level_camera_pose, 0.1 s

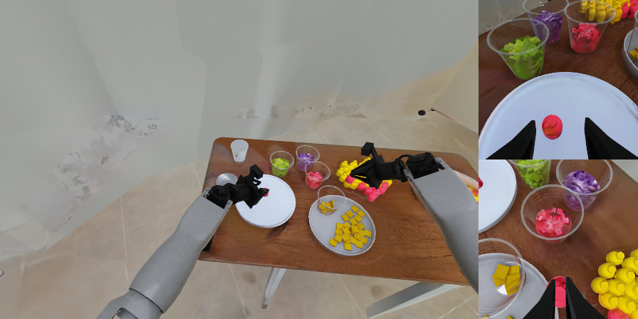R 411 665 515, -52 72 46, 67 1 75, 9. L 89 723 495, 73 46 51, 58 -1 -82, 43. Base. Camera 819, 0 75 66, 100 0 0
R603666379448572546567501575009 L522681374573546551558499418043 B500500500

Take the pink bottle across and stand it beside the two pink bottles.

R597666378447572545565500576004 L524679372577546543549499413044
